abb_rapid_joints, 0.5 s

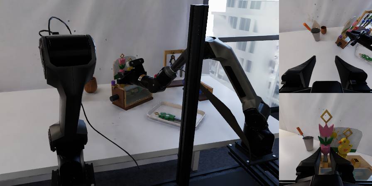R joints 35 127 -72 16 -50 -11, 471 74 170, 86 50 -3, 50 -86 1, 24. L joints 9 58 -39 -40 34 48, 298 285 238, 75 -16 -65, -20 -98 1, 60. Camera -578 232 528, 90 -20 -40, -22 -98 0
T_ROB_R: MoveAbsJ [35.2,127.4,-72.3,16.2,-50.2,-10.6], vmax, fine, tool0;
T_ROB_R: g_MoveTo 23.8;
T_ROB_L: MoveAbsJ [9.1,57.9,-39.2,-40.1,33.5,47.7], vmax, fine, tool0;
T_ROB_L: g_MoveTo 60.2;

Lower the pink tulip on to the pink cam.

T_ROB_R: MoveAbsJ [35.2,129.7,-72.8,15.7,-48.0,-9.9], vmax, fine, tool0;
T_ROB_R: g_MoveTo 37.0;
T_ROB_L: g_MoveTo 60.3;
